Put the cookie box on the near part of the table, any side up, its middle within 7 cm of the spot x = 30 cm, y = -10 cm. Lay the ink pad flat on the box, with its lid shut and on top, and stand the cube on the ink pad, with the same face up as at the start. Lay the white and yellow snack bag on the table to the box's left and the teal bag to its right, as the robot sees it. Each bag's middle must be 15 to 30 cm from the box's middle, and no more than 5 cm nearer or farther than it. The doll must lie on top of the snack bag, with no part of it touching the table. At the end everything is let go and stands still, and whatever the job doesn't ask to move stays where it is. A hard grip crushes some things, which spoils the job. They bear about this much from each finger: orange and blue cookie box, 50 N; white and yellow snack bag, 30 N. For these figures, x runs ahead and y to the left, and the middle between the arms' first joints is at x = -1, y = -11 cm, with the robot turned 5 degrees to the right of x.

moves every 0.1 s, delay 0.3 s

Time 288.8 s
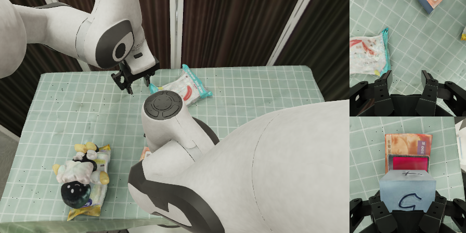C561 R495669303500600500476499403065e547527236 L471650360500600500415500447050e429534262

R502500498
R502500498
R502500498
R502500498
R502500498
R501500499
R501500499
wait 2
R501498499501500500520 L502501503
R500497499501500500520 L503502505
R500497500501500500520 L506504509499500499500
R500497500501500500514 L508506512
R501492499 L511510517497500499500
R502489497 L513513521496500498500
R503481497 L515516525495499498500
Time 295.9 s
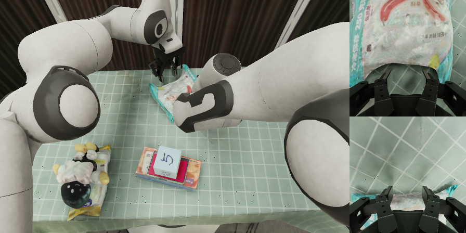C561 R518684361484596523415498447050e552546270 L494684396510598481416498446050e442589302

R495504509 L505508500
R496502509 L506506499
R495502509 L506504497
R495502510 L506503495
R494502512 L507501492
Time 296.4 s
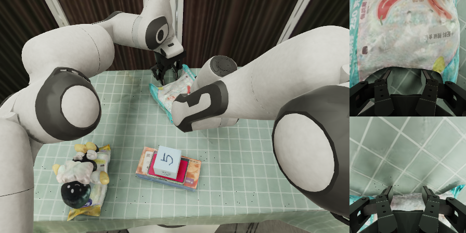C561 R516687363484596523416498446050e552550273 L495687395511598481416499446050e442590302

R493502512 L507501491
R493502513 L508500490
R493501512 L507500490
R493500512 L507499490
R493497511 L507495490
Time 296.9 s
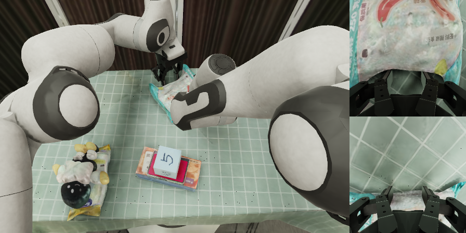C561 R516687364484596523416499446050e551550274 L496688395510598483416499446050e442589302

R494493511 L507492490
R494486511 L508486491
R494478511 L508480490
R494470510 L508474489
R495462508 L508470488
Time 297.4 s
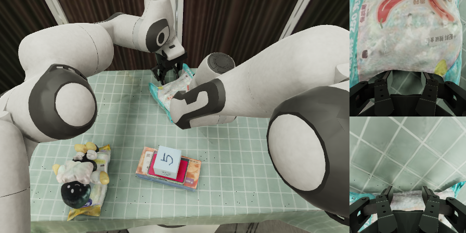C561 R516687365484596522416499446050e551550273 L496687395510598484416500446050e441587301

R495461507 L508471486497499499500
R495462505 L508474485497499499500
R495471504 L508484484496500499500
R495480503 L508493483496500499500
R495487502 L509499483495500498500
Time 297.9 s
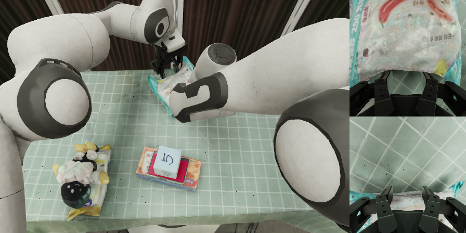C561 R515680367484596522416499445050e551547271 L496677396510599486416501446050e441583300

R495491502 L509502483495500498500
R494491502 L509502483495500498500
R494491503 L510502484496500498500
R494490503 L510501484496500498500
R494490503 L510501485496500498500
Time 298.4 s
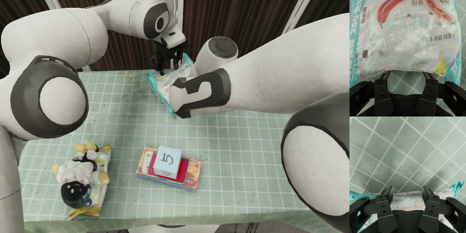C561 R515677367485596522417499445050e551545269 L495674396509599487416500446050e440580299

R494484504 L510496484496499498500
R494479505 L510490484496499498500
R494468505 L511479483496499498500
R494457504 L511469482496500498500
R498448499501499500500 L513460476496498498500
R502443495501497500500 L516456471496496497500
R510446485502493500500 L520458459495492497500
R517450477502489501500 L525463448495489497500
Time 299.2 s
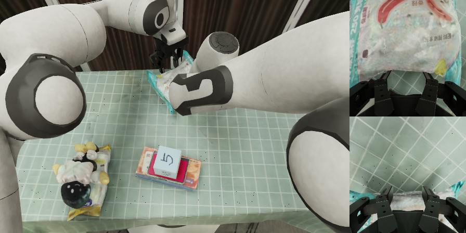C561 R516672367485596522417499445050e552543266 L495669396509599487416500445050e440577298

R522461469502487501500 L528473439494487497500
R525468466502486501500 L531482434495486497500
R522475468502487501500 L529490438496486497500
R520481468502486500500 L528495438496486497500
R519484468503485500500 L528498438497485496500
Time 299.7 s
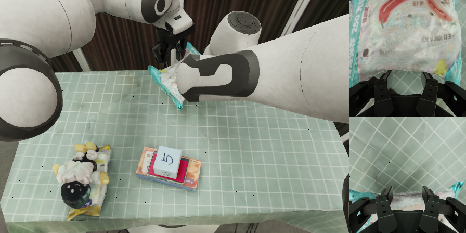C561 R522657361483597519423499437050e555534255 L500654388510599488422500437050e438565293

R516486471503486500500 L527499441497485496500
R517487470503486500500 L528500440498485496500e505463467
R517487469502486500500 L529500440498484496500
R515487471502487501500 L529499443498485497500
R515487471502486501500 L529499443498485497500
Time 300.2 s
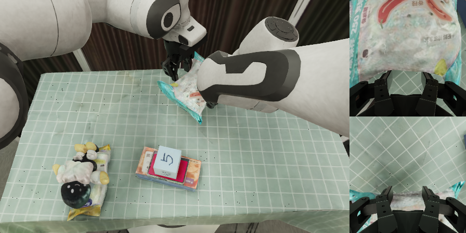C561 R534654349479597516435499424050e558529244 L507651372512599489434500425050e436552284

R515488470502486501500 L531498442499484497500
R514489472502486500500 L532498446499485496500
R515489470502486500500 L533498445499485496500
R515489470501486500500 L534498444499484496500
R513489471501487501500 L533498447500485496500
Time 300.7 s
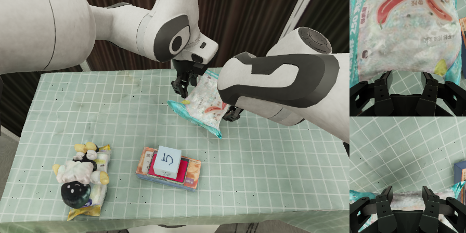C561 R544654339476596513450499414050e559526236 L513652356514599490448499414050e438543275

R513489470501487501500 L534497447500485496500
R513490470501486501500 L535497447500484496500
R511490471501487501500 L535496450500485496500
R511491470501486501500 L536497450501485496500
R511493469501486501500 L537497450501485496500
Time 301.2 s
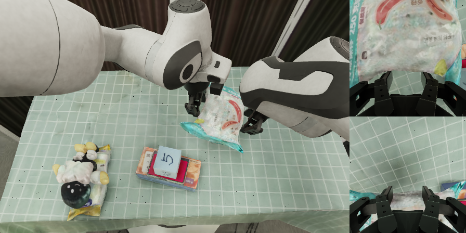C561 R554654329475596508465499406050e559525229 L521652340516598493464499407050e441536265

R510494470501487501500 L536497452501486496500
R510497469500487501500 L537499452501486496500
R510500468500486500500 L538501452501485495500
R509502469499486500500 L537502455501486495500
R508508469499486500500 L538508456501486495500
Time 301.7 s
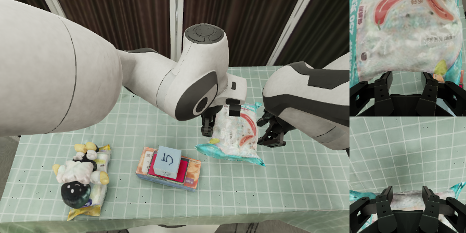C561 R564653319473596505481500402050e559524223 L528653325516599495481499402050e445532257

R508514468498486499500 L538512457501487495500
R504512473498489499500 L535510466502490495500
R501520477498491499500 L532517473502492495500
R500528480498491499500 L531523479503493494500
R498539485498493499500 L529533486502495494500
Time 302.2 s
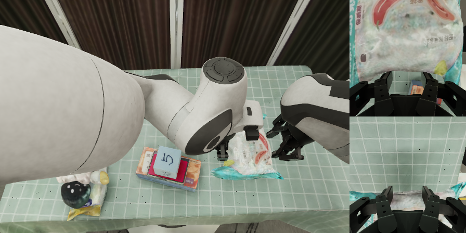C561 R571657310472596502497502400050e560524221 L535658310516599498498498400050e449530252

R496549488498495500500 L528543491501497494500
R494545492498497500500 L525539496499498494500
R493544495497498501500 L524540500498499494500
R492540497497498501500 L522536502499499494500
R492535499 L522532505500499494500e522522526
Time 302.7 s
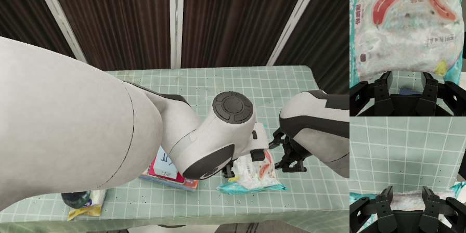C561 R574666305473596501504502400050e562524226 L538668302515599502505502400050e453532254

R492525501 L523522506500499494500
R493521502 L522519506500499495500
R493518503 L522515507501499495500
R492517503 L521514508501500495500
R492516502 L521514507501500495500
